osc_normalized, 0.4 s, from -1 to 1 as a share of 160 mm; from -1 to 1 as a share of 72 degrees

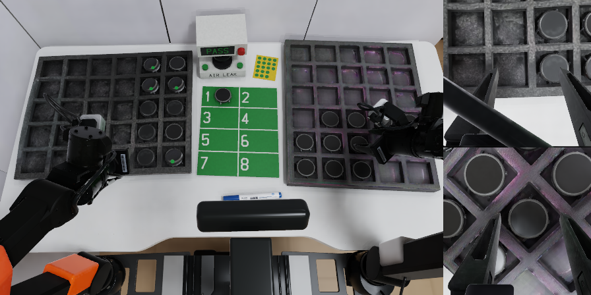R 294 -325 62, 41 36 -84, 66 -76 0, 56. L 259 272 124, 64 -1 -77, -1 -100 0, 59. Camera 9 25 790, 35 1 -94, -2 -100 -2

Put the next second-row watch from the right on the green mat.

[-0.021, 0.000, -0.129, 0.000, 0.000, 0.000, -0.10, 0.000, 0.000, 0.000, 0.000, 0.000, 0.000, -0.18]
